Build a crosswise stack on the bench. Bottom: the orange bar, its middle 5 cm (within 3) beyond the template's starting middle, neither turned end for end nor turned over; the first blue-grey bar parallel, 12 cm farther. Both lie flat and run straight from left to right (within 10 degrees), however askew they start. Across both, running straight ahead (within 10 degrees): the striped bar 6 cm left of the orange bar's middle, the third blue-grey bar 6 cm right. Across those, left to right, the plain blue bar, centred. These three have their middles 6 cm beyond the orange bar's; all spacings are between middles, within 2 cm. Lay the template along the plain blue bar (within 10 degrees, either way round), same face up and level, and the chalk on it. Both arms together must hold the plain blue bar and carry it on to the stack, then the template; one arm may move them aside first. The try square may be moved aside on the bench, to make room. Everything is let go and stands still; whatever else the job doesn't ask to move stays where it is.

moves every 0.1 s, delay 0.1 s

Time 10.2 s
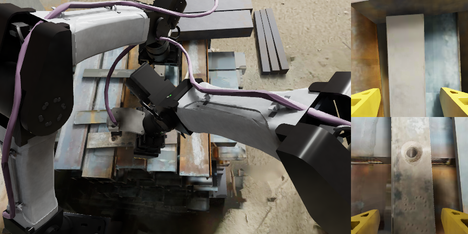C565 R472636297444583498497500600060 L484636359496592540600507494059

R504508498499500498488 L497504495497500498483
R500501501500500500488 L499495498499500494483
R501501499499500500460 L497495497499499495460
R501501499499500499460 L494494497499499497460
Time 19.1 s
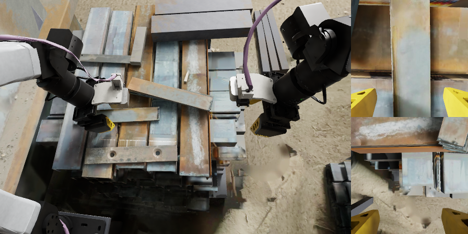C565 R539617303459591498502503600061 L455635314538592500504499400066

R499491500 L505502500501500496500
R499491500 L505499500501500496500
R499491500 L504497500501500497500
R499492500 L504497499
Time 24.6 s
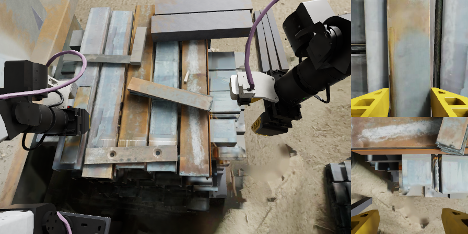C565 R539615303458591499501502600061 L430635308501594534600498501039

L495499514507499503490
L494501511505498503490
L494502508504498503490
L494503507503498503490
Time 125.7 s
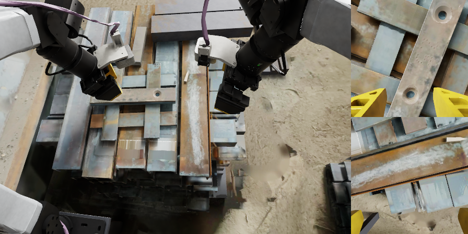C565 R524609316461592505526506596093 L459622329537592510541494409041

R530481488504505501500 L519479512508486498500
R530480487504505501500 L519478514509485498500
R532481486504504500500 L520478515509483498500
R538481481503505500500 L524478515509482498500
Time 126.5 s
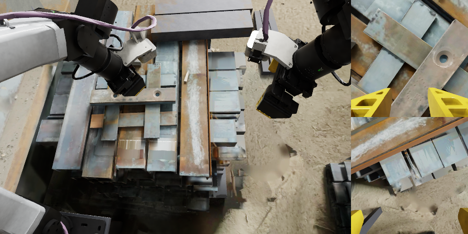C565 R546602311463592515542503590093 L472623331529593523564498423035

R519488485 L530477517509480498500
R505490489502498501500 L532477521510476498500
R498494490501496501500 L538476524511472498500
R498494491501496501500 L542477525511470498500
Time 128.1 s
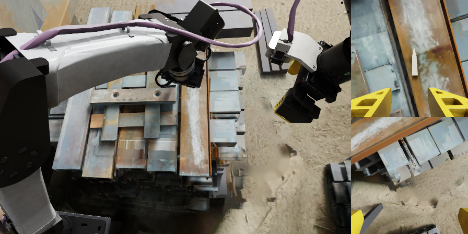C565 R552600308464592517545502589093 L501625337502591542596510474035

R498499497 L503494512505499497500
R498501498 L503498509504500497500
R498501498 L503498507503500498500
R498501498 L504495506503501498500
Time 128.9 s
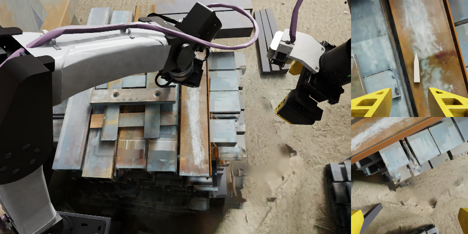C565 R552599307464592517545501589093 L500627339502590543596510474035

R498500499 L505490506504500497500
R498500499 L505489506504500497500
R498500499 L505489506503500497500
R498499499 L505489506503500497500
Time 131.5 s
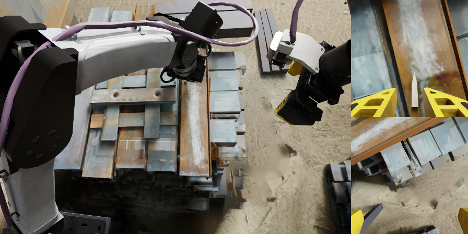C565 R551599307463591517544502590093 L502632345503589545596509475025

L504509503
L503510501501501499500
L501510499500501500500
L501509498
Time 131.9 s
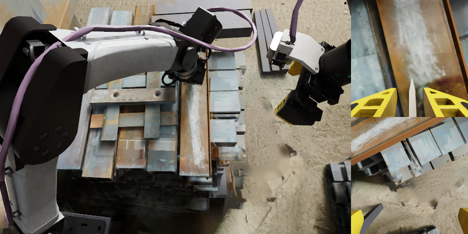C565 R551599307463591517544502590093 L503635345504589545596509475025

L501510498499501500500
L500510497
L499512496498501501500
L499514495497501502500
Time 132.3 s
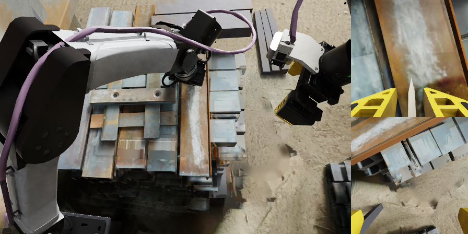C565 R551599307463591517544502590093 L503636346504589546596508475025

L498514494497501502500
L498514494497501502500
L498514494497501502500
L498514494497501502500
L498514494497501502500
L498513494497501502500
L497514494497501502500
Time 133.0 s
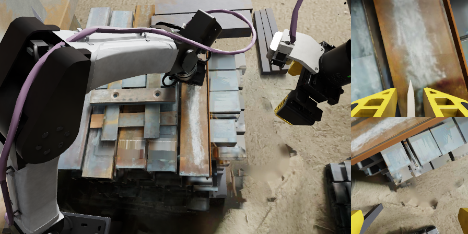C565 R551599307463591517544502590093 L503636346505589546596508475025

L497514494497501502500
L497514493497501502495
L497513493496501502495
L496513493496501503494
L495513493496500503494
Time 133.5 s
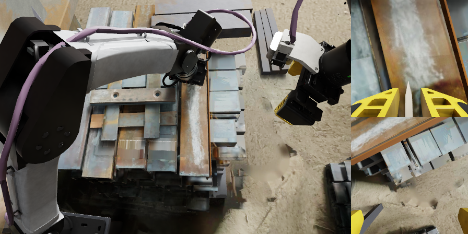C565 R551599307463591517544502590093 L504636346506589546596507475020

L494513493496500504494
L493513493497500504494
L493513493497500504495
L493513493497500505495
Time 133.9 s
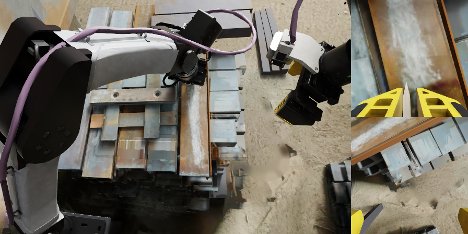C565 R551599307463591517544502590093 L505636346507589546596506474012

L492513493496500505495
L492513493496500505495
L492513493496500505495
L492513493496500505500
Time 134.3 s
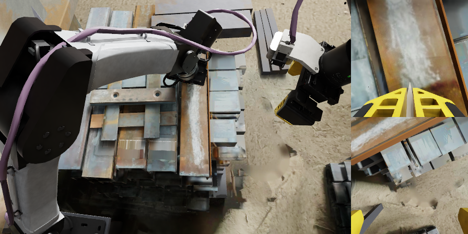C565 R551599307463591517544502590093 L505636346507588546596506474005

L492513493496500505500
L492513493496500505507
L492513493496500505500
L492513493496500505500
L492512493497500505500
L492512493497500505500
L492512493497500505500
L492512493497500505500
L492512493497500505500
L496488497498500502500
L500465500500501500500
L496445498500509499500
L495425499502517497500
L497429501504515495500
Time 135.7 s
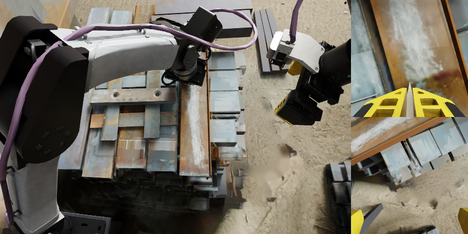C565 R551599307463591517544501590093 L503634344505591541595508470005

L489436498506516493500
L482453491506517493500
L471466483504519494500
L467471484504520494500
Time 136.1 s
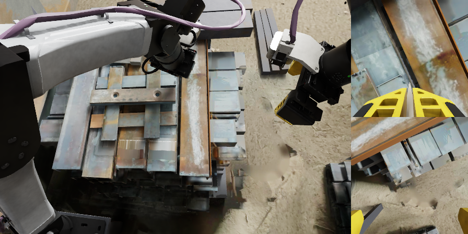C565 R551599307463591517544501590093 L494623340513592537589506455005

L471469487507521492500
L474468488508522491500
L488469494509518492500
L488470495509518492500
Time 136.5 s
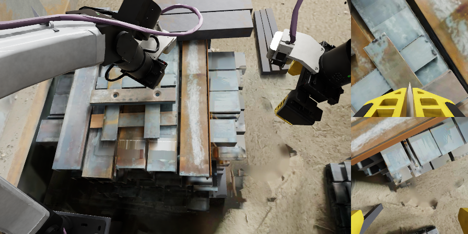C565 R551599307463591517544501590093 L480622334520593532582502442005

L484473492508519492500
L476475486507521492500
L475482488508521493500
L482489489508521493500
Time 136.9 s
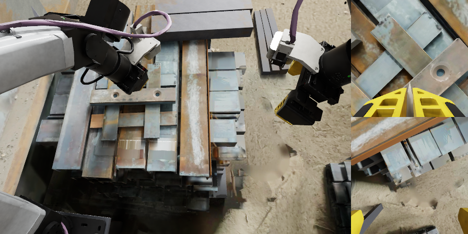C565 R551599307463591517544501590093 L472621331526592529574500432005

L491495489507520494500
L500497497508515494500
L506494504510511494500
L510491508511507494500
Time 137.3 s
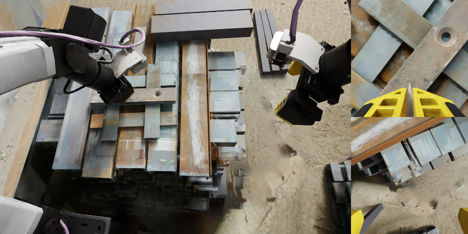C565 R551599307463591517544501590093 L466626325532592523562498422005

L509491509509504494500
L508492509508503494500
L508493509507502495500
L507495508506502495500
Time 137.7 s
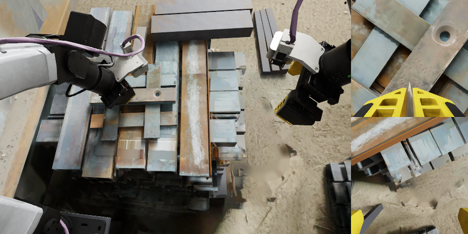C565 R551599307463591517544501590093 L466628326534591524561499420005

L507497507505502496500
L507497506504502496500
L507495506505501496500
L506495505504501496500
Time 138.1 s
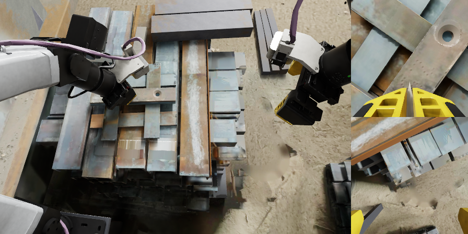C565 R551599307463591517544501590094 L466629326534591525560499420005

L505495504504501496500
L505495503503501497500
L505495503503501497500
L504495503503501497500
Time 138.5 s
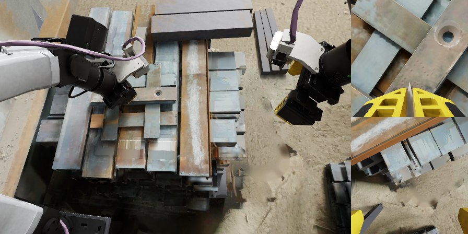C565 R551599307463591517544501590094 L467629327535590526560499420005

L504495503503501497500
L504495503503501497500
L504495503503501497500
L504495503503501497500
L504495502502501498500
L503495501
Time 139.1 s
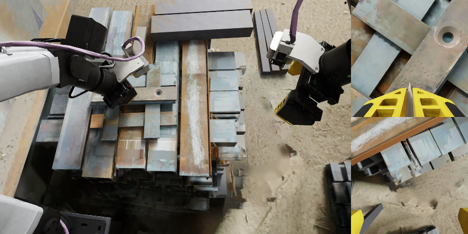C565 R551599307463591517544501590094 L467629327536589526560499420005

L503495501
L503495501
L503495501
L503495501
L503495501
L502495501
L502496501
L502496501
L502496501
L501496501
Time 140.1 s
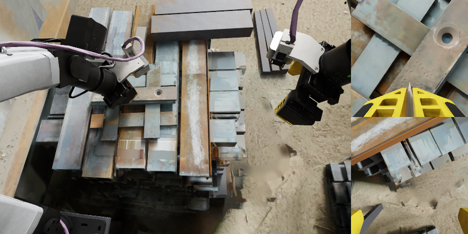C565 R551599307463591517544501590094 L467629327537589526560499420005

L501496502
L501496502
L501496502
L500496502
L500498501501500500515
L500499500500500500515
L500482500500501500510
L500465500
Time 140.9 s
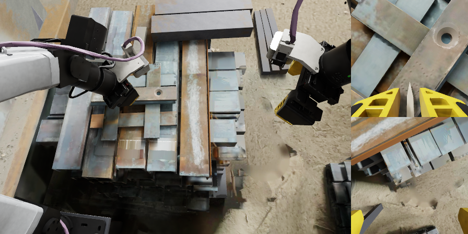C565 R551599307463591517544501590094 L467629327537589526560499420019

L487449497500503501540
L475440494501504501540
L462452487500504502540
L457469480497505503537
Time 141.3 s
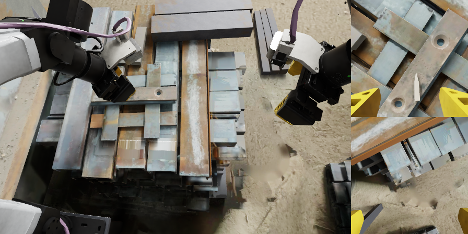C565 R551599307463591517544501590094 L463616328537589528558501419063

L458481476495506503528
L460482477496507502510
L461478480498508501500
L462475481500508501500
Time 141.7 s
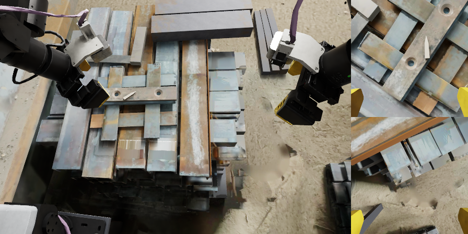C565 R551599307463591517544501590094 L449610324535590524557499418094

L477480485500507500500
L478481484500508500500
L477481484499507500500
L474479485499507500500
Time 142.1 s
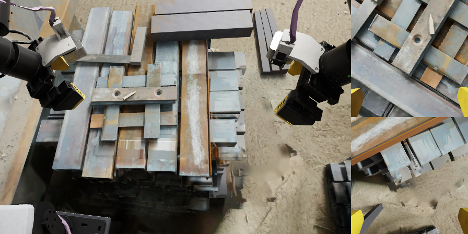C565 R551599307463591517544501590094 L438606321535591523554500416094

L476482487499505500500
L483486486498506500500
L487490487498505499500
L489492488497504499500
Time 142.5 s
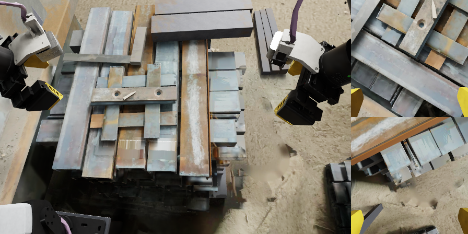C565 R551599307463591517544501590094 L430601318535591523551502414094

L491493491497504499500
L493494492497503499500
L494494493497503499500
L494495492497502498500
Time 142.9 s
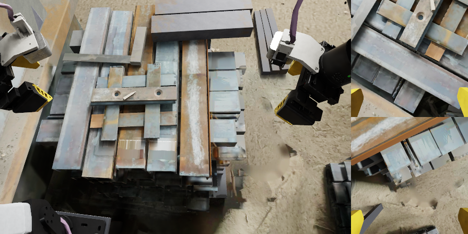C565 R551599307463591517544501590094 L426599317535591522549502413094

L494494493498502498500
L495495493498501498500
L498496494497501498500
L500497496497501498500
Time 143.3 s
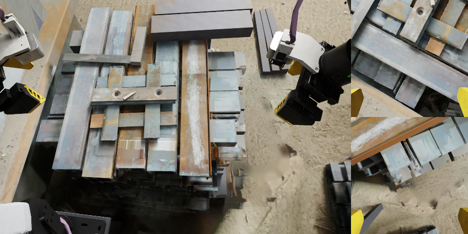C565 R551599307463591517544501590094 L424598316535591521548502412094

L501497496497501498500
L501498496498500498500
L502497496
L502497496
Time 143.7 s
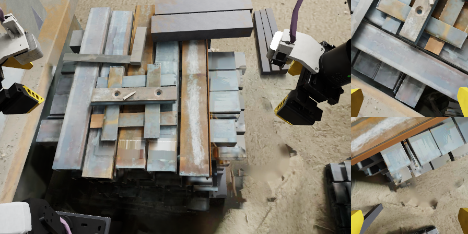C565 R551599307463591517544501590094 L423598316535591521547502412094

L502497496
L502497496
L502497496
L502497496
L501498497
L501498498
L500498499
hold
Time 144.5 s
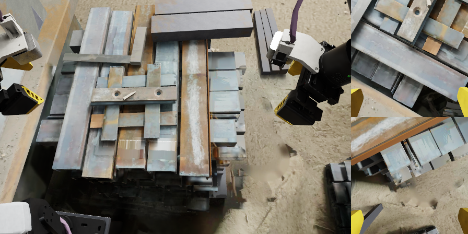C565 R551599307463591517544501590094 L424598315536591520547500412094

hold
hold
hold
hold
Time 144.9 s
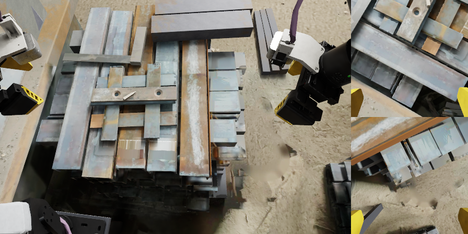C565 R551599307463591517544501590094 L424598315536591520548500412094

hold
hold
hold
hold
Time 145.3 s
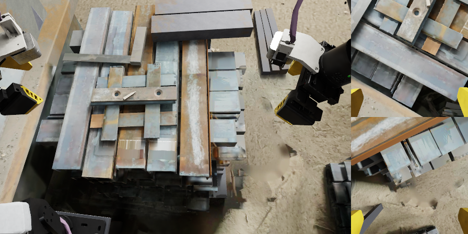C565 R551599307463591517544501590094 L424597315536591520548500412094

hold
hold
hold
hold
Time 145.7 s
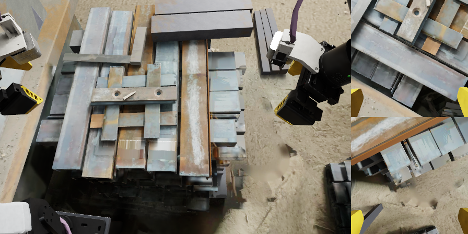C565 R551599307463591517544501590094 L424597315536591520548500412094

hold
hold
hold
hold
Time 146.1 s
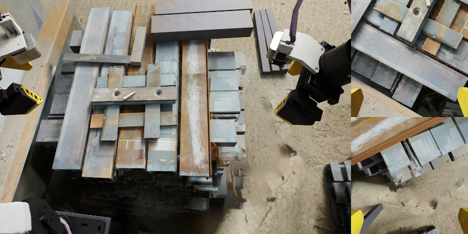C565 R551599307463591517544501590094 L424597315536591519548500412094

done
